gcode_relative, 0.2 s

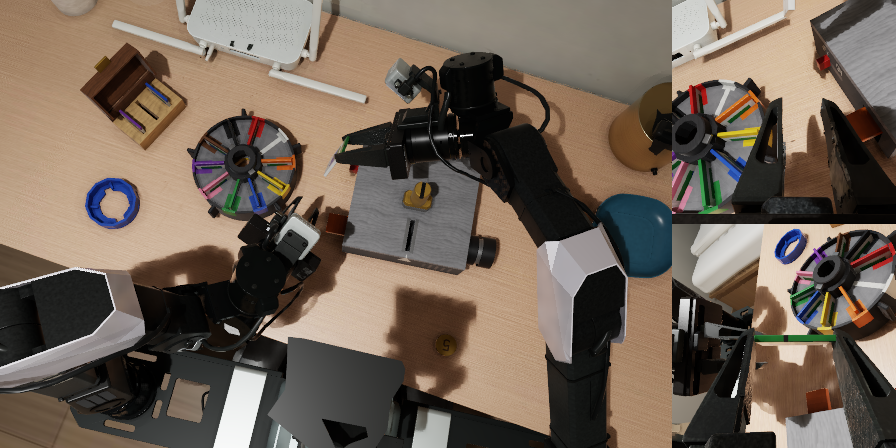R 370 63 180, -21 93 -29, 76 -4 -65, 45. L 286 106 132, 89 -22 -40, -35 -89 -28, 24. Camera 99 21 929, 22 5 -98, 21 -98 0

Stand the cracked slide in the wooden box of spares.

T1 G91 G1 X1.6 Y3.2 Z-12.3 A0.5 B1.3 C-0.2 S40.3
T2 G91 G1 X5.8 Y-4.0 Z5.0 A0.0 B-2.6 C-0.4 S24.3
